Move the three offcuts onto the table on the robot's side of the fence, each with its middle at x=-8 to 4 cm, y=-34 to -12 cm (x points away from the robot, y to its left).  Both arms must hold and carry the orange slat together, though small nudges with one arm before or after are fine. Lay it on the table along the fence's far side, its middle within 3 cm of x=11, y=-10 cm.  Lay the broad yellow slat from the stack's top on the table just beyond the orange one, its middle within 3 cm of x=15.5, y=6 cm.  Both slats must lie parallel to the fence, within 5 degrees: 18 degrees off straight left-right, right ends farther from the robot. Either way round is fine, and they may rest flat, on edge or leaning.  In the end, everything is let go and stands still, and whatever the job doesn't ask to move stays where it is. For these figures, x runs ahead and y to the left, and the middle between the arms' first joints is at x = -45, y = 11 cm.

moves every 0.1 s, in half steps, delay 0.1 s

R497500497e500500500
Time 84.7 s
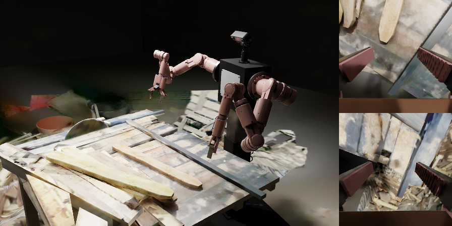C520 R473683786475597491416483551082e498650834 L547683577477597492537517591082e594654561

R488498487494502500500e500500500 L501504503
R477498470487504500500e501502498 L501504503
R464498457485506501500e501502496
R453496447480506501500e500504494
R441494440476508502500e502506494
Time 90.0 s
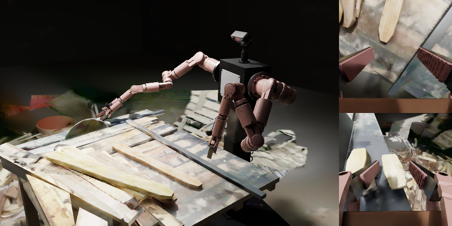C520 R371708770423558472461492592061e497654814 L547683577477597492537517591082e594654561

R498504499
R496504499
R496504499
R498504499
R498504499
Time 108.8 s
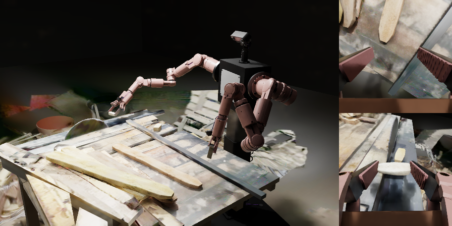C520 R399696763443557440424492564062e506657838 L547683577477597492537517591082e594654561

R586514491497490501490e550528544
R600510487497488501490e557526548
R617512489498486499490e564522553
R627512488501484498490e566514553
R634512487501484498490e566508553
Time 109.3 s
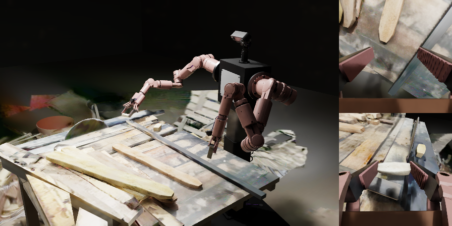C520 R425698760450554433417493556062e520664850 L547683577477597492537517591082e594654561

R636510487501484496490e565502551
R634512489503482497490e560496545
R620510490503484497490e552492540
R605508493502488494490e544492533
R579506494501490496490e532492522
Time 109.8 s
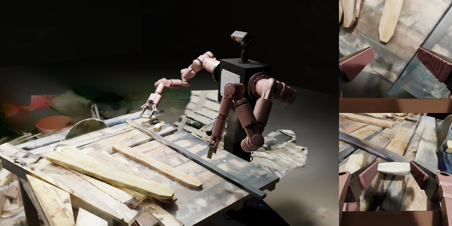C520 R459700756462556427410495543062e535664862 L547683577477597492537517591082e594654561

R548504496501494498490e519494513
R517502500e507498505
hold
hold
hold
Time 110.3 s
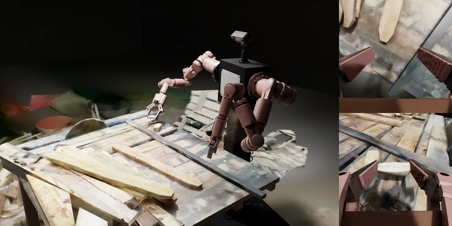C520 R468700755466557425408497540062e540663865 L547683577477597492537517591082e594654561

hold
R500508500
R500516500
R503518499
R502518501
R500514500
R500514500
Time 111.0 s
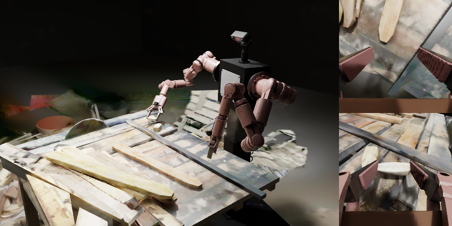C520 R468704756466557426408496540062e541664864 L547683577477597492537517591082e594654561

R500512500
R500510500
R500510500
R500508500
R500508500
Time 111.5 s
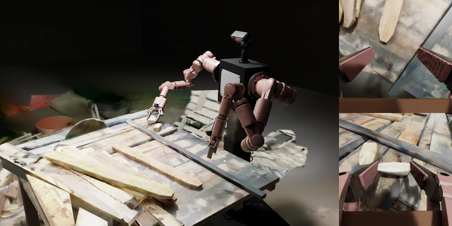C520 R468707756466557426408496540062e542665864 L547683577477597492537517591082e594654561

R500508500
R500506500
R501504498
R501506498
R500506500
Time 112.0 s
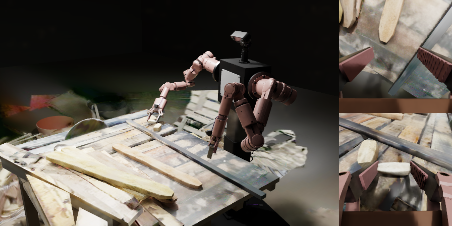C520 R468709756466557426408496540062e543666863 L547683577477597492537517591082e594654561

R500504500
R500504500
R500504500
R500504500
R500504500
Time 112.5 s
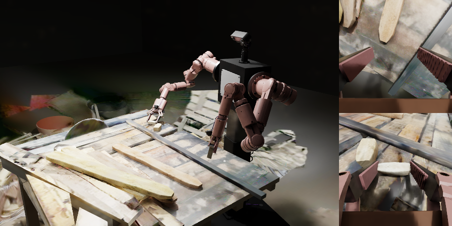C520 R468710756466557426408496540062e544666863 L547683577477597492537517591082e594654561

R500506500
R500506500
R500504500
hold
hold
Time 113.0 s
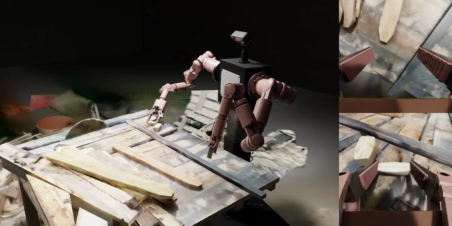C520 R468711756465557426408496540062e544667862 L547683577477597492537517591082e594654561

hold
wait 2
R500502500502500501514
R500502500502500501514
R500500500500500500512
hold
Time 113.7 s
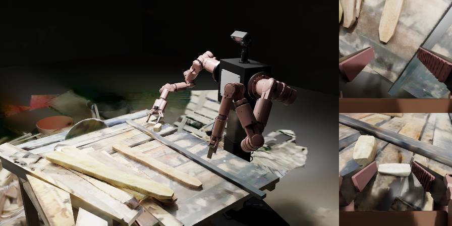C520 R468711756465558426408496540073e544667862 L547683577477597492537517591082e594654561

hold
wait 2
R501484503
R502468505
R505450510
R506440513
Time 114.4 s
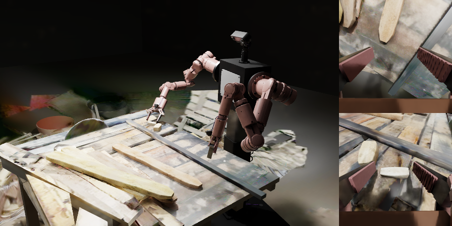C520 R468706756465557426408496540074e543665864 L547683577477597492537517591082e594654561

R505450510
R504462508
R502482505
hold
hold
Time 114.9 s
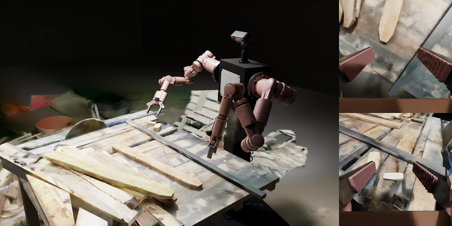C520 R469696758465557426408495540074e540661868 L547683577477597492537517591082e594654561

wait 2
R490498499498502499500e497502497
R464496500496506501500e491506490
R431494503493514502500e480512480
R401492503491520501500e470518470
R380492504489522500500e459520460
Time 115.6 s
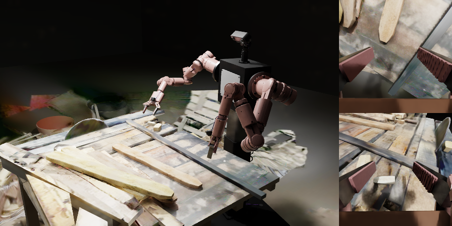C520 R458696759460555427412497547074e537662865 L547683577477597492537517591082e594654561

R365492503489526502500e451518453
R360498501489528500500e446516444
R360502499490526499500e439510438
R363504496490524499500e436504435
R372508490494522498500e435496432
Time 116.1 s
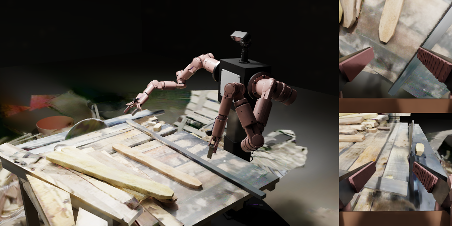C520 R422696760442548434426503567074e524666851 L547683577477597492537517591082e594654561

R384510486496520499500e435488432
R396506482498518499500e441482434
R411506483503516499500e444476437
R421500482504512499500e450472444
R435496485504510501500e456470450
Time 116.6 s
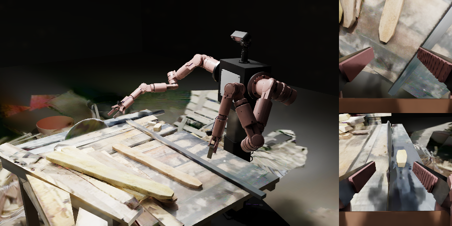C520 R394700757433549445438504579074e508662834 L547683577477597492537517591082e594654561

R449494488504508501500e467474461
R465496492504504501500e477480470
R479494493504502501500e487488483
R493496495e496496494
R500500500
